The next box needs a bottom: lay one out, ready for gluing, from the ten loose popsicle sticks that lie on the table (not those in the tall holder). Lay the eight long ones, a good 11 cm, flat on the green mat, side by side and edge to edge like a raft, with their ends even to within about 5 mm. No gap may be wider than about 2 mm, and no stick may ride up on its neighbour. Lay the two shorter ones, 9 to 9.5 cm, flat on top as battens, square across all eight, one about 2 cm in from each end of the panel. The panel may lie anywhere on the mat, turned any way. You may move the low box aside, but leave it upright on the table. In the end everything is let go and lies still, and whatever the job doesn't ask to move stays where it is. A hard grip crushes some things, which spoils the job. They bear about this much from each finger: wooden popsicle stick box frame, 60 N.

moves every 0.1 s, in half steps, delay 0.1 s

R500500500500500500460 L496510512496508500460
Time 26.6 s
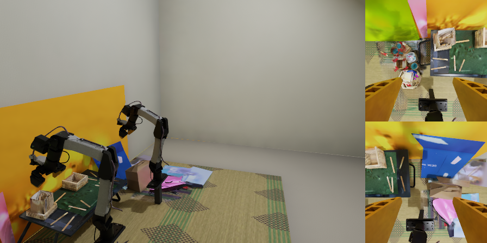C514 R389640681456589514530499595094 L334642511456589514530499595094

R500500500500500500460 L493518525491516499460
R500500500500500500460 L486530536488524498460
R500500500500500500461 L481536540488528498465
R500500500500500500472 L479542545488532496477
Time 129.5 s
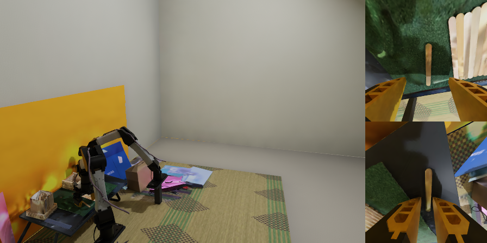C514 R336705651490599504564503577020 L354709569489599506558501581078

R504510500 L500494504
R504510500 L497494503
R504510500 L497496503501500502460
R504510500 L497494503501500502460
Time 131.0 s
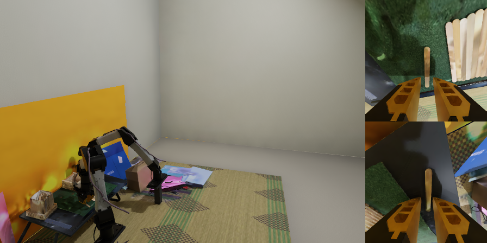C514 R336705651490599504564503577020 L353709571488599508558500581021

R504510500 L503528497
R504510500 L506524493
R504510500 L507520491
R504510500 L509518490
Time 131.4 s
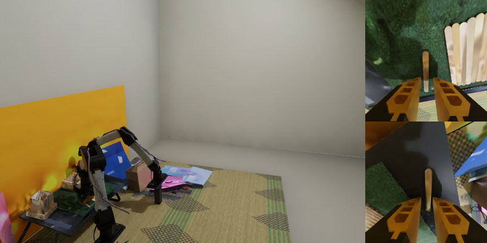C514 R336705651490599504564503577020 L352711572487599509558500581021

R504510500 L509518490
R504510500 L509518490
R504510500 L509518490
R504510500 L509518490
R504510500 L508514493
R504510500 L505508496
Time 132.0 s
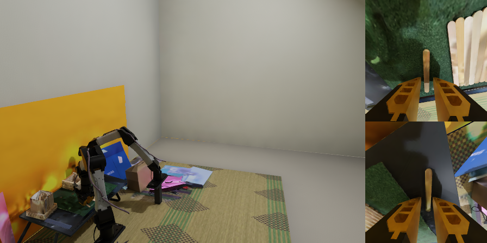C514 R336705651490599504564503577020 L353712571488599508558500581021

R504510500 L502504499
R504510500
R504510500
R504510500
R504510500
R504510500
R504510500
R504510500
R504510500
R504510500 L501502497500498500487
R504510500 L501502497500500500487
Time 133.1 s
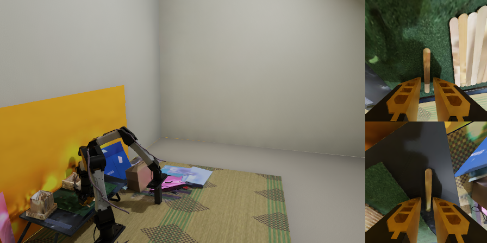C514 R336705651490599504564503577020 L353713571489599508558500581017

R504510500 L500502496500500500494
R504510500 L502502495
R504510500 L503502497
R504510500 L503502497
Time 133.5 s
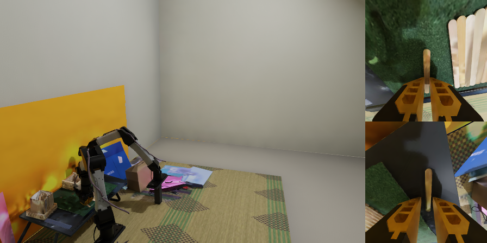C514 R336705651490599504564503577020 L353713571488599508558500581007

R504510500 L499484503503500503500
R504510500 L496464510507500506500
R504510500 L486438519511498511500
R504510500 L476414527517498515500
R504510500 L488378518510512515500
R504510500 L504356505503528514500
R504510500 L504384505500544515500
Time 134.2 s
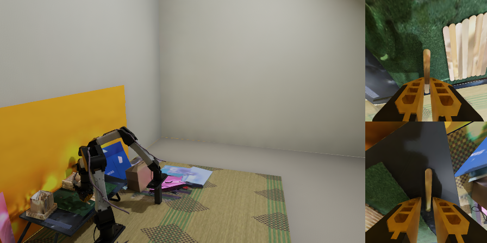C514 R336705651490599504564503577020 L354705570489599508559501581007

R504510500 L494422517502554516500
R504510500 L491454516500558515500
R504510500 L494464511497560514500
R504510500 L494474513496562510500
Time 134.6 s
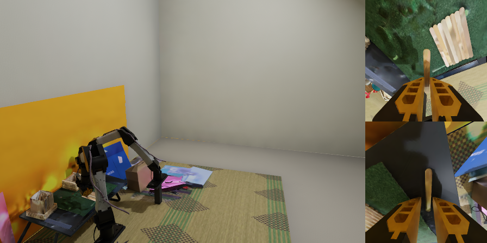C514 R336705651490599504564503577020 L354697570487599508576504565007

R504510500 L497484514492562507500
R504510500 L499484518492562507500
R504510500 L501482523493562509500
R504510500 L503476529495564509500
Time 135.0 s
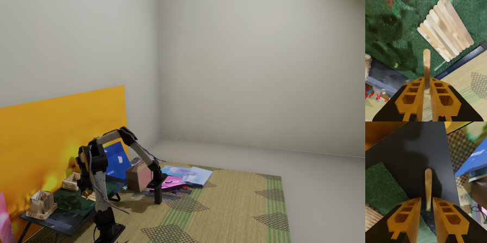C514 R336705651490599504564503577020 L355698570488599507591508541007

R504510500 L505474535496564510500
R504510500 L508474542496562510500
R504510500 L513476549495562509500
R504510500 L517478558497562508500
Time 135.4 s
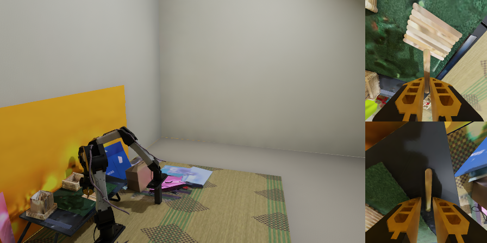C514 R336705651490599504564503577020 L357698574489599507599510512007

R504510500 L519482563497562508500
R504510500 L521486563497560508500
R504510500 L520488561497560510500
R504510500 L511484543499542507500
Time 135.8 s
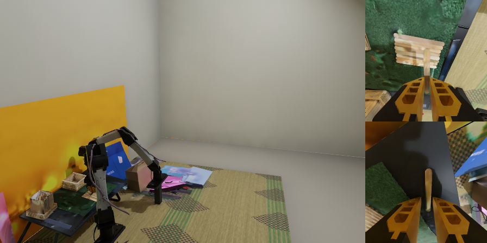C514 R336705651490599504564503577020 L361699582489599507598512483007

R504510500 L502496525500526506500
R504510500 L494504513501514504500
R504510500 L495512509501508502500
R504510500 L498516501
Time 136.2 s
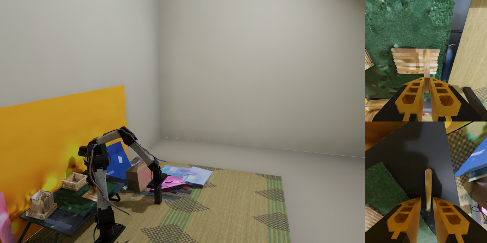C514 R336705651490599504564503577020 L362701586489599508595513470007

R504510500 L499518496
R504510500 L499514496
R504510500 L499512496500502500500
R504510500 L499512496
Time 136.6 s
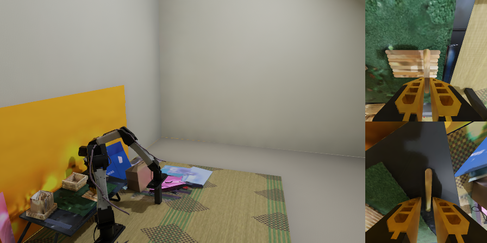C514 R336705651490599504564503577020 L362704586489599507594513469007

R504510500 L499512496499502498500
R504510500 L499506498
R504510500
R504510500 L498496501
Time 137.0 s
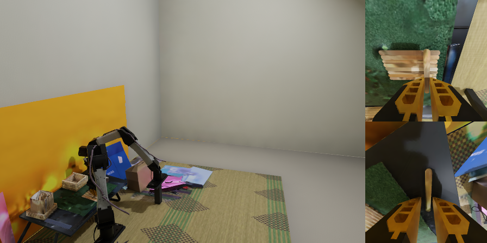C514 R336705651490599504564503577020 L362707585489599506594512469007

R504510500 L496494501
R504510500 L498494501
R504510500 L498496501
R504510500 L498494501
R504510500 L498494501
R504510500 L498494501
R504510500 L498494501
R504510500 L498494501
R504510500 L498496501
R504510500 L498496501
R504510500 L498496501
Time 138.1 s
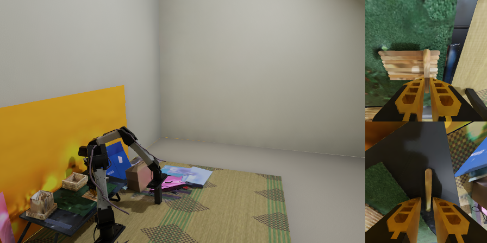C514 R336705651490599504564503577020 L362707585489599506594512468007

R504510500 L498496501
R504510500 L498494501
R504510500 L498496501
R504510500 L498496501
R504510500 L498496501
R504510500 L498496501
R504510500 L499496503
R504510500 L501496502
R504510500 L501496502
R504510500 L501496502
R504510500 L501494502
R504510500 L501494502
R504510500 L499502503
R504510500 L500508504
R504510500 L500514504
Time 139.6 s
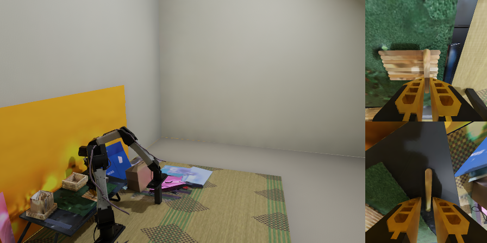C514 R336705651490599504564503577020 L362707585490599507594512468007

R504510500 L501520504
R504510500 L504526499
R504510500 L506528498
R504510500 L506520498
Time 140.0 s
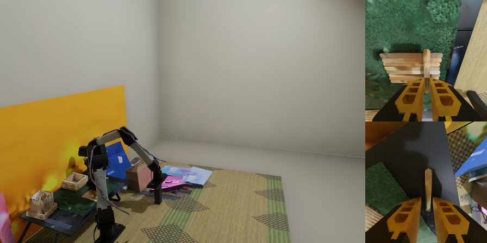C514 R336705651490599504564503577020 L361708587489599508594513468007

R504510500 L506514498
R504510500 L506510498
R504510500 L506510498
R504510500 L506510498
R504510500 L506510498
R504510500 L504508499
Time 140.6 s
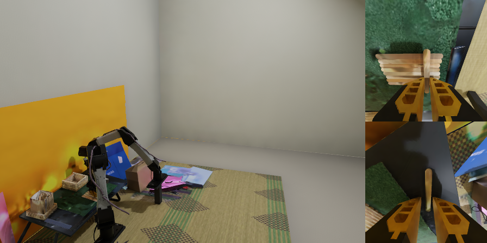C514 R336705651490599504564503577020 L361710586489599508594512468007

R504510500 L504506499
R504510500 L503504501
R504510500
R504510500
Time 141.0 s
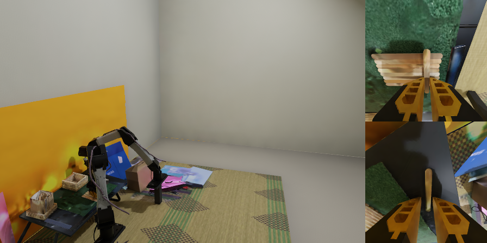C514 R336705651490599504564503577020 L362710586490599507594512468007

R504510500
R504510500
R504510500499500498487 L503500501500498500513
R504510500499500498487 L501500502500498500513
R506510500499500498495 L500500500500498500508
R506510500
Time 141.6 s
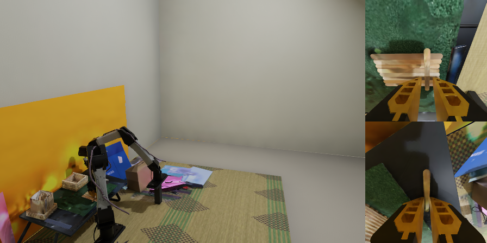C514 R336705652490599504564503577008 L362711586490599507594512468019

R506510500
R506510500
R501478497500500504500 L499478507505500502500
R493446494500500511500 L496460512510500504500
R483428494498500516500 L489434522516500509500
R473408492497498520500 L482410531520498511500
R478394489497498519500 L486402503513498510500
R493392488495498515500 L491408471505500507500
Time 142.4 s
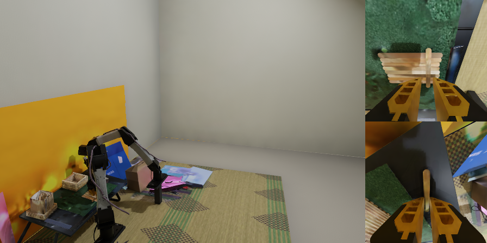C514 R335702652489599504564504576008 L361707587489599509594513469020

R505396485494498511500 L498422447498502505500
R503398481496482512500 L487442441504502505500
R499400481499466513500 L478464434506502504500
R501422480500452511500 L474480420505502502500
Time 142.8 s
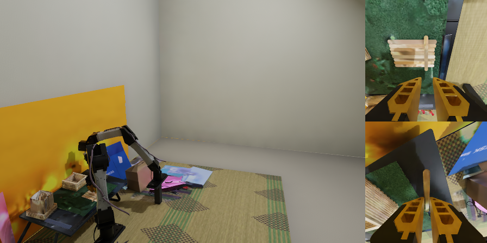C514 R337694652491600504563502578008 L362698579489599507594512469020

R504446479501446508500 L472484421506504504500
R504458479500454506500 L480482439506506504500
R511462478500456506500 L480482439506508504500
R516464474500454506500 L478486434506508504500
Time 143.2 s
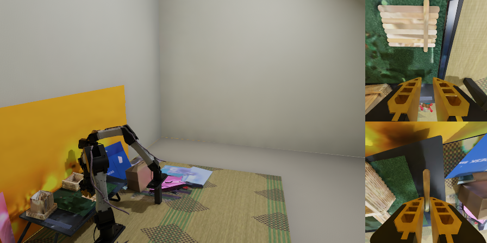C514 R338691652491600504546500589008 L358698566489599507595512471020

R516464474500456504500 L478486435503506503500
R513464469500454506500 L478486434504508505500
R516466465500450506500 L478488429504508505500
R516466465500454506500 L479490433504508505500
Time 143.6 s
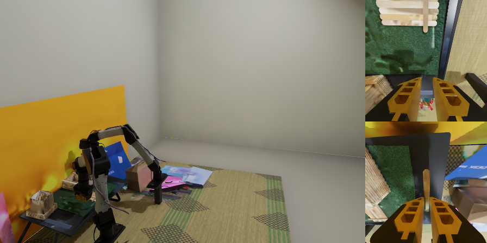C514 R340692651493600505530498595008 L355699555490599507595512471020

R519466467503452507500 L478490434504508505500
R521468468505448507500 L478492429504508505500
R520468470504456505500 L482492440504508505500
R524468464507452506500 L481492443502510506500
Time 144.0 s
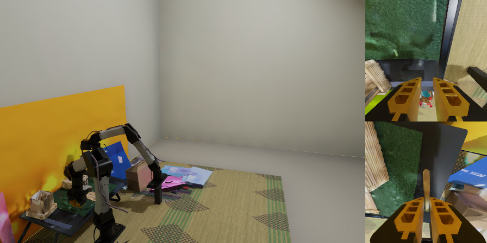C514 R343692649493600505510496599008 L351700542489599507595512473020

R529472460507446506500 L480494439502510506500
R538474450506440504500 L480496435502510506500
R539474446506438504500 L482496440502510506500
R538476439506436504500 L489518468503512501500
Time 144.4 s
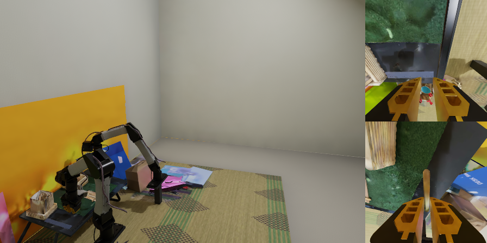C514 R348692644493600506486493599008 L348701532489599507595512473020

R537476436506436504500 L495542487501510497500
R534478428506436504500 L501536497500508496500
R530480425506438504500 L507520495498506494500
R520484416505438502500
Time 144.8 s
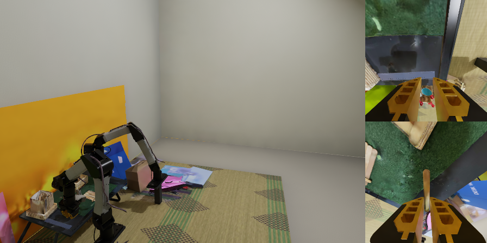C514 R354693635493600507458491590008 L347706529490599507595511469020

R510488412504438500500 L499496498
R499488408504438500500 L499496498
R492490404504440500500 L499496498
R478492403504440500500 L499496498
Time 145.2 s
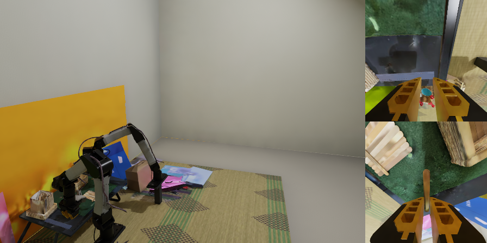C514 R355694622492599508433489574008 L347707529491599507594511469020

R474492403504442500500 L499496498
R477488432503456501500 L499496498
R473488433503456501500
R466486427503452501500
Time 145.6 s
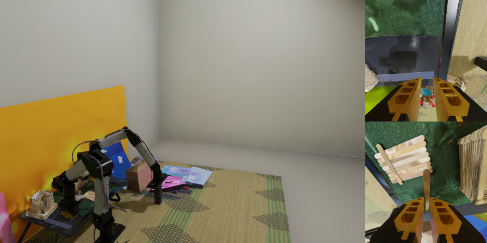C514 R352695609493599509417489554008 L347707529491599507594511468020

R470486437501460502500
R475490437501460502500
R472488442501464502500
R475486448499468503500
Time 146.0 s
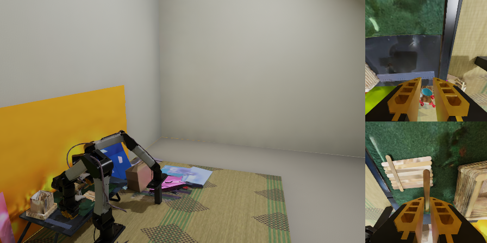C514 R347696602492599509409489539008 L347706529491599507594511468020

R490504463500478500500
R500512478500486500500
R500516485498492501500
R503518486497494499500
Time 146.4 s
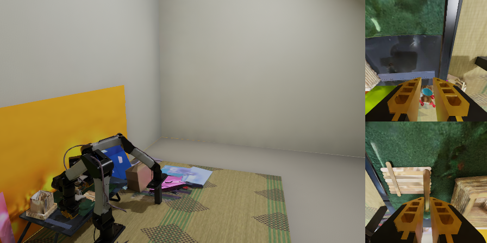C514 R344698598491599510406489532008 L347706529490599507594512468020

R511522489500494496500
R511522491500494496500
R511524491500494496500
R511524491500494496500
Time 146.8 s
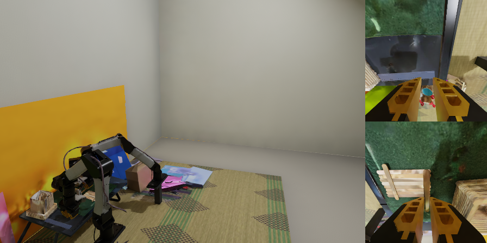C514 R344700598491599510406489532008 L347706529490599507594512468020

R510522492499496496500
R510516492499496496500
R510510492499494496500
R509506490
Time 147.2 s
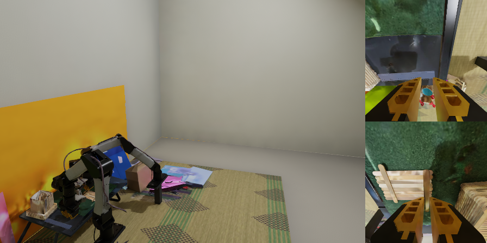C514 R344703598492599510406489532008 L347706529490599507594512468020

R509506490
R510504492
R507504491
R507502491
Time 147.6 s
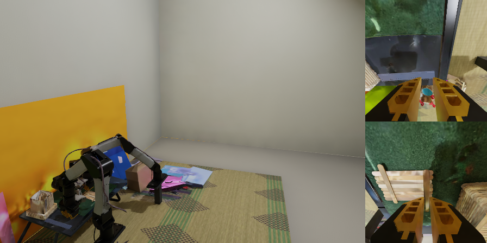C514 R344703598492599510406489531008 L347706529490599507594512468020

R507502491
R507502491
R507502491
R507502491
R509502490
R507502491
R505500491
R505498491
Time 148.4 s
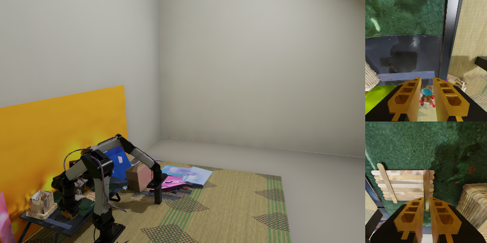C514 R344704598492599510405490530008 L347706529490599507594512468020

R505498491
R505498491
R505498491
R505498491
R503498492
R503498492
R503498492
R503498492
R503498492
R503498492
R503498492
R503504492
R504510494
R506514498
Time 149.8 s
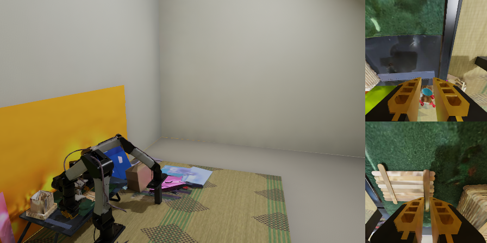C514 R345705598492599510405490529008 L347706529490599507594512468020

R505514502500502500500
R504512500
R503510501
hold
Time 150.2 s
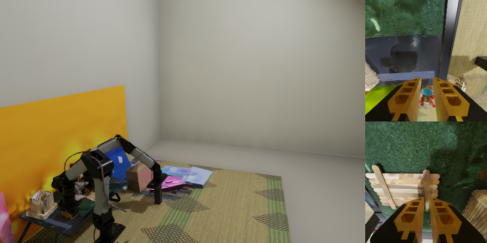C514 R345708598493599510405490529008 L347706529490599507594512468020

hold
R503496501
R503496501
R503496501
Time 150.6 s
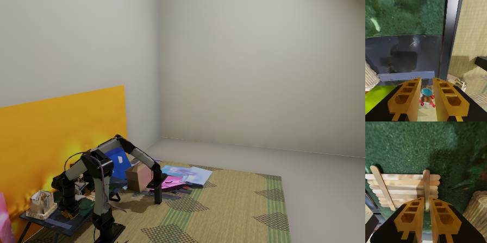C514 R345709598492599510405490529008 L347706529490599507594512468020

R503496501
R503496501
R503496501
R503496501
R503496501
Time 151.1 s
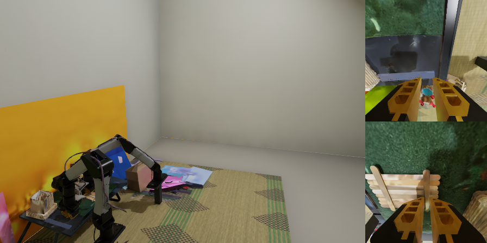C514 R345709598492599510405490530008 L347706529490599507594512468020

R501496502
R501496502
R500496500
R501496502
R500496500
R500496500
R501496502
R501496502
R501496502
R501496502
R501496502
R498496501
R498496501
R498496501
R498496501
R499484496499500503500
R496472491498500505500
R494472490499500507500
R494472490499500507500
R491472493499500507500
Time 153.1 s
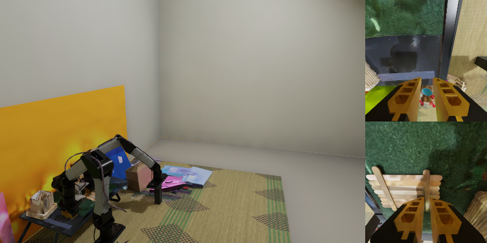C514 R346709597492599510405490530008 L347706529490599507594512468020

R490472496499500507500
R488472496497500508500
R488472496497500508500
R488474496497500508500
R488472496499500507500
R488472498499500507500
R488472496497500508500
R488472496497500508500
R488472496497500508500
R488472496499500507500
R488474498499500507500
R486472497497500508500
R488472496497500508500
R488472496497500508500
R488472496497500508500
R488474496499500507500
R488474498499500507500
R486472497497500508500
R486472497497500508500
R488472496497500508500
R486472497497500508500
R488474496499500507500
R491458493497500510516
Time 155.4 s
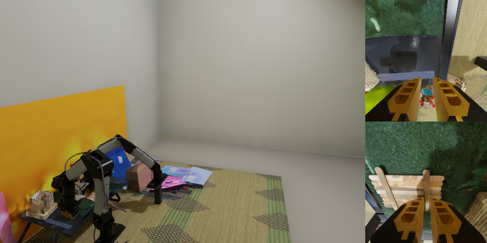C514 R347709597493599510405490529008 L347706529490599507594512468020

R490442487494500513516
R484426481491500515510
R475414476488500518500
R488410496489500515500
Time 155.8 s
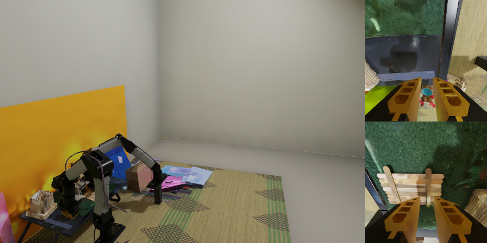C514 R347705596492599509405489529024 L347706529490599507594512468020

R510408520492500512500
R532414541495500509500
R544434556
R543456558498498501500
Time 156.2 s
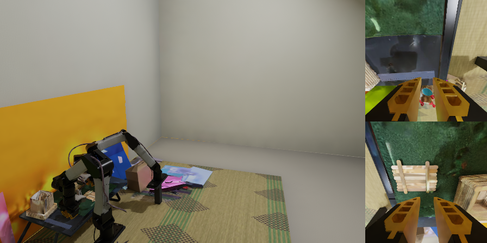C514 R351694598488599507405486529024 L347706529490599507594512468020

R541468565499500498500
R539472566
R541470565498498501500
R541472565498498501500
